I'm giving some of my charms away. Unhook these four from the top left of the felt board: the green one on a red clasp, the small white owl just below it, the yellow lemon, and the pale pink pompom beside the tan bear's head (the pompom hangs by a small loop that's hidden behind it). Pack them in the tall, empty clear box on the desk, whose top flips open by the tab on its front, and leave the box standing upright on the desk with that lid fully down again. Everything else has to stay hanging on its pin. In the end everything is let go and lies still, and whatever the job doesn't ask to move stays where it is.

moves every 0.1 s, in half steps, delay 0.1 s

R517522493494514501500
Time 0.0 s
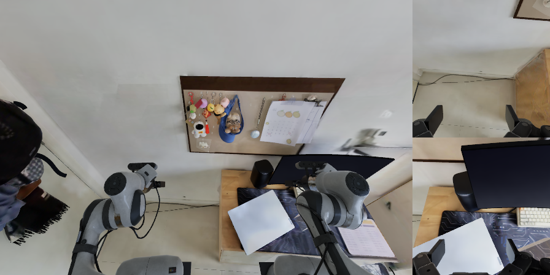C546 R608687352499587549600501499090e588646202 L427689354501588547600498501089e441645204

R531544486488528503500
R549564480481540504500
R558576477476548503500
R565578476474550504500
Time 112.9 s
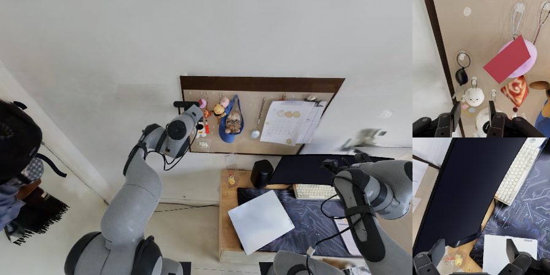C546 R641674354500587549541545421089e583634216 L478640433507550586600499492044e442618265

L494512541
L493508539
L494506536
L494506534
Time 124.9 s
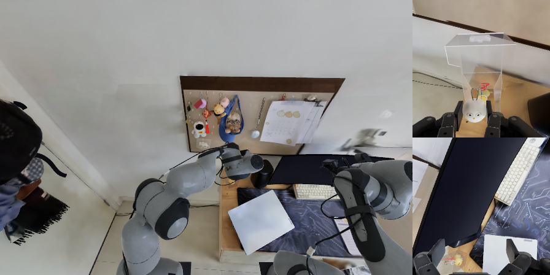C546 R641674354500587549541545421089e583634216 L542726399486587547597503524036e459629303

L519502509
L519502509
L519502509
L518502510
L517504509
L514508508
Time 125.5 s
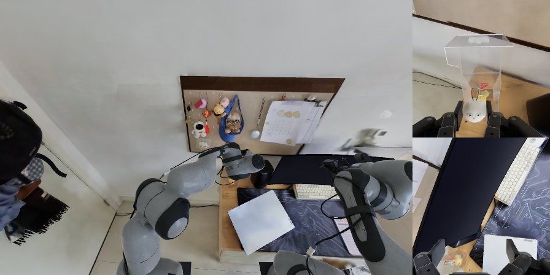C546 R641674354500587549541545421089e583634216 L543726400486587547597502526036e459629303

L510508508
L509506507
L507504508
L506504506
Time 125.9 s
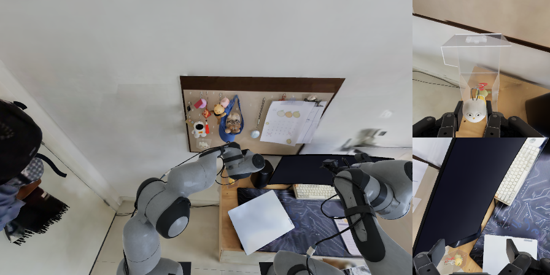C546 R641674354500587549541545421089e583634216 L544726400486588546597502526036e460630304

L508504505
L508504505
L508504505
L506504506
L506504506
L506504506
L505504504
L505504504
L505504504
L504530511
L504556519
L505578520
L509592520
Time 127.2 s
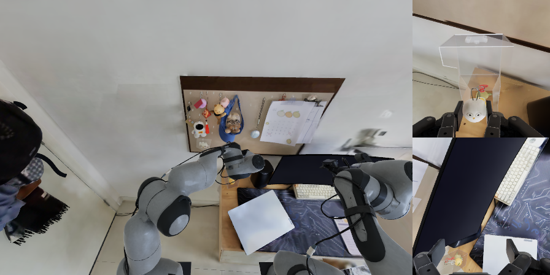C546 R641674354500587549541545421089e583634216 L543731402484587547596503527036e460632307

L512594516
L513588513499500494490
L513578511500500493490
L514564508501500495490
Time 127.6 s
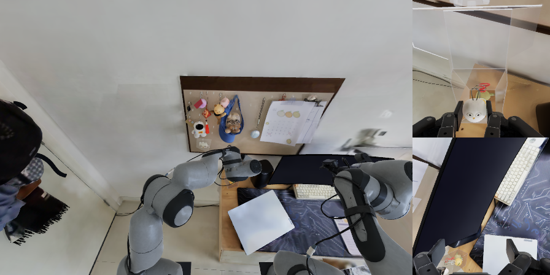C546 R641674354500587549541545421089e583634216 L542744403484587546596503527036e462636312

L513552506
L514534504
L512526505
L513522506501502495490
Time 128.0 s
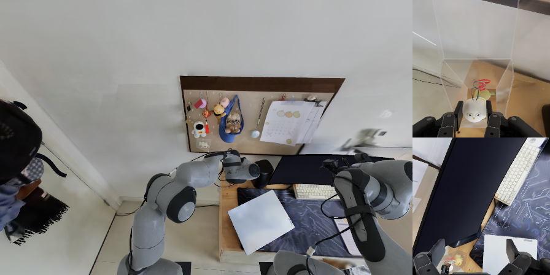C546 R641674354500587549541545421089e583634216 L542751403484587546596503528036e463639316

L511522507501502495490
L512524505499502494490
L511526503499502494490
L512524505e510508506
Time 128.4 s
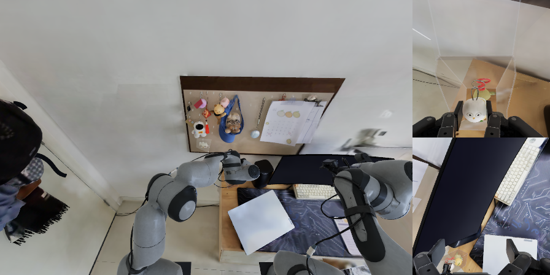C546 R641674354500587549541545421089e583634216 L542754404484587546596503527036e464640317

L512524505e510508506
L511518503
L512510500
L513506502
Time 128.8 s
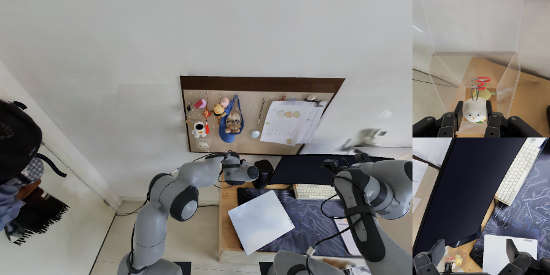C546 R641674354500587549541545421089e583634216 L542757404484587546596503527036e465641317

L511504503
L511504503
L511504503
L511504503
L511504503
L508504502
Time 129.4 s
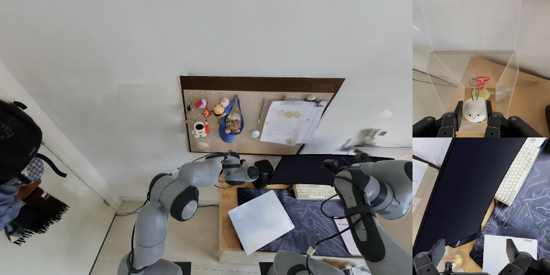C546 R641674354500587549541545421089e583634216 L543756404485587547596502527036e465641317

L505504501
hold
hold
hold
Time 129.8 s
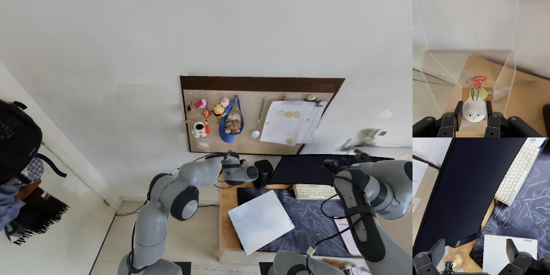C546 R641674354500587549541545421089e583634216 L544757404487588546596501527036e465641318

hold
L499498498500500500514
L499498498500500500508
L499498498500500500508
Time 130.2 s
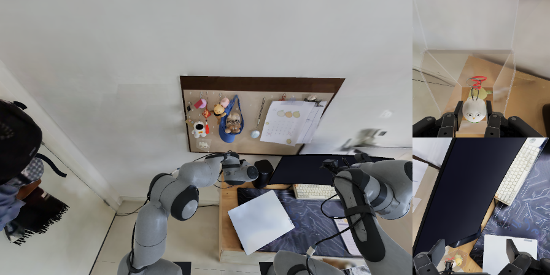C546 R641674354500587549541545421089e583634216 L544757404487588546596501527042e465641318

hold
hold
hold
hold
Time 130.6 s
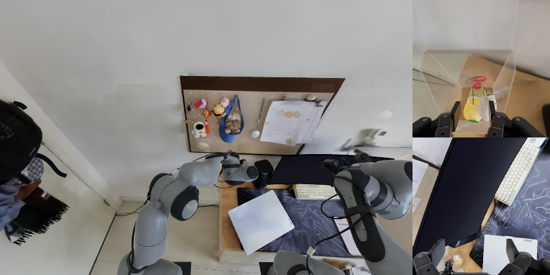C546 R641674354500587549541545421089e583634216 L544757404487588546596501527044e465641318

hold
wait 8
L500470496
L500442493
L500414488
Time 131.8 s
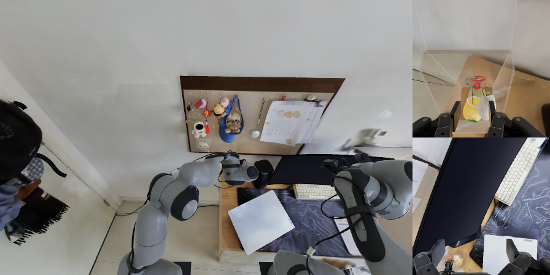C546 R641674354500587549541545421089e583634216 L545756404487588547596500526044e465640316

L495396484
L491370480
L487356475499500505500
L482344473500502507500
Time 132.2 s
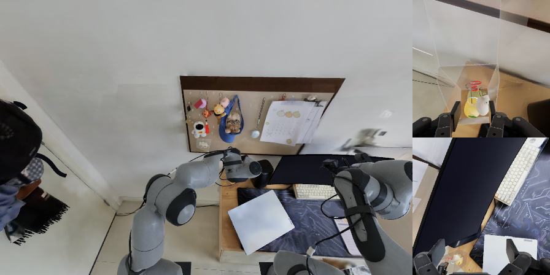C546 R641674354500587549541545421089e583634216 L547740403489587547596498527044e463635311

L479340473500502507500
L471342475508506509500
L466344478516510511500
L457348479522512513500
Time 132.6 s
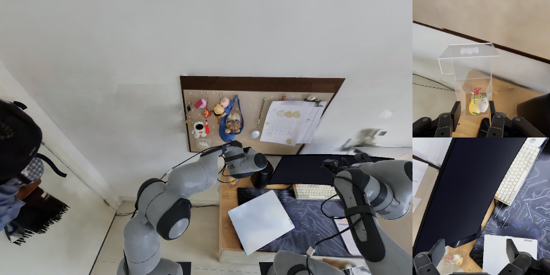C546 R641674354500587549541545421089e583634216 L547715402488584553597498525044e460628300

L451352476522512513500
L444356475523512515500
L440354477524512514500
L441356484524512514500
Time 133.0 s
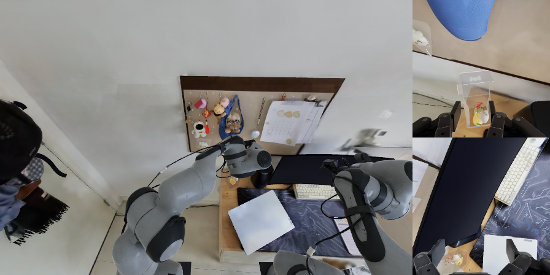C546 R641674354500587549541545421089e583634216 L543692401488576564598499519044e457622286

L443356490526512513500
L444358500525512511500
L446360507522512510500
L446360515522512510500
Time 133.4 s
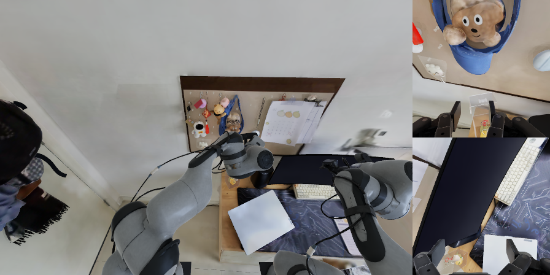C546 R641674354500587549541545421089e583634216 L538669402489565575599502513044e455619274

L448360522519512509500
L453358526519512509500
L456354531519512509500
L458352534521512508500
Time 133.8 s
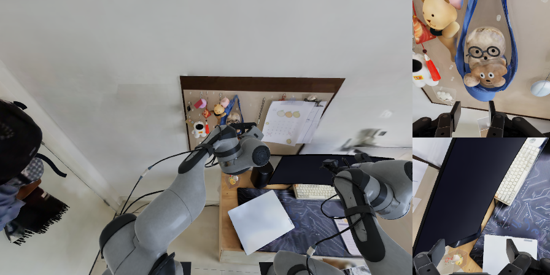C546 R641674354500587549541545421089e583634216 L532648406491555583600504508044e453619267

L460352538521512508500
L461356551521512508500
L462360562522512510500
L466376588522512510500
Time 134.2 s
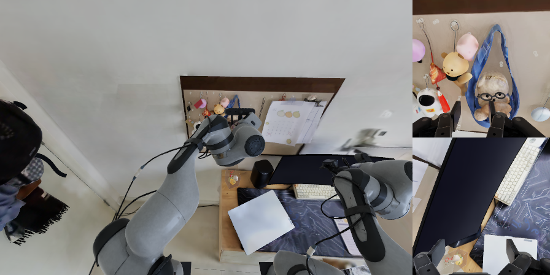C546 R641674354500587549541545421089e583634216 L527626411494545589600506503044e452618266

L472390610519512509500
L485432593511508507500
L499468573505508504500
L509492546500506504500
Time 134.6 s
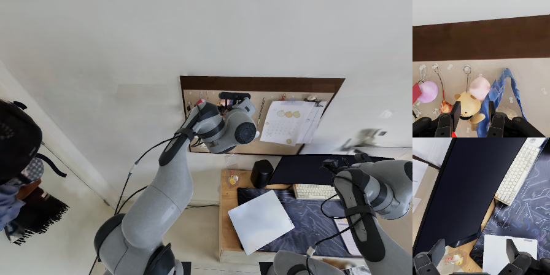C546 R641674354500587549541545421089e583634216 L522613422496537593600509501044e452618271

L509496527500504504500
L506494518
L505492513
L505494513
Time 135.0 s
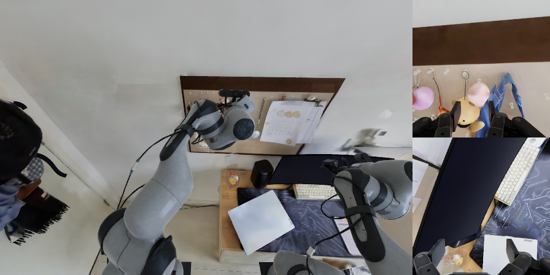C546 R641674354500587549541545421089e583634216 L523613424496537593600509500044e452619274

L504496514
L504496514
L503498512
L504498511
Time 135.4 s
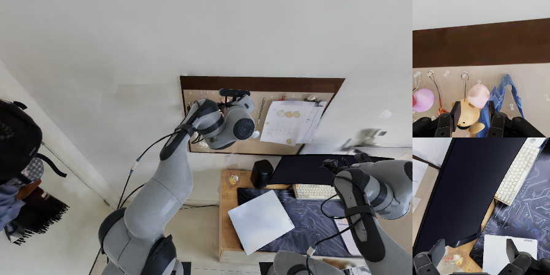C546 R641674354500587549541545421089e583634216 L523613424496536593600510500044e452619274

L504500507
L503500505
L505500504
L504500502
L504500502
L502500503
L502500503
L502500503
L502500503
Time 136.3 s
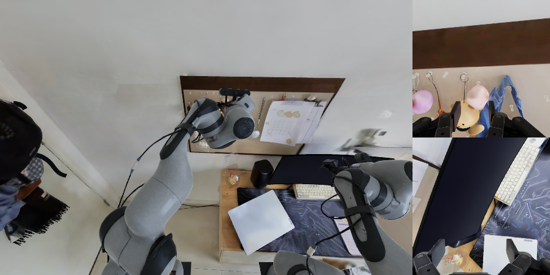C546 R641674354500587549541545421089e583634216 L523613425497536593599510500044e452619275

hold
hold
hold
hold
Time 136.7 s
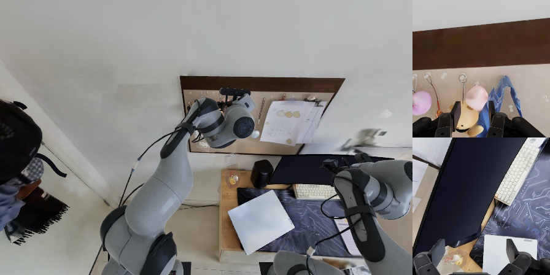C546 R641674354500587549541545421089e583634216 L524613425497537593599510499044e452619276

hold
hold
L498508520
L498514536
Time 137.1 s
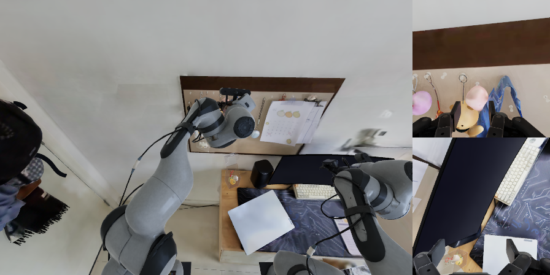C546 R641674354500587549541545421089e583634216 L523613425496537593599511500044e452619277

L499518549
L499516542
L500512539
L502508534
